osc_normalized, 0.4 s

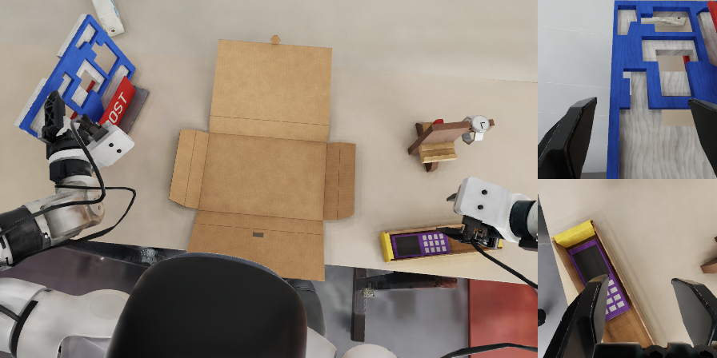R 253 -274 100, 15 46 -87, 98 -15 8, 47. L 302 344 134, 89 43 -14, -5 -21 -98, 65. Camera 83 -21 684, 29 6 -96, 19 -98 0

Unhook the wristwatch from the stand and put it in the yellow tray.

[0.153, -0.078, 0.012, 0.160, -0.094, -0.407, -0.11, 0.000, 0.000, 0.000, 0.000, 0.000, 0.000, -0.62]
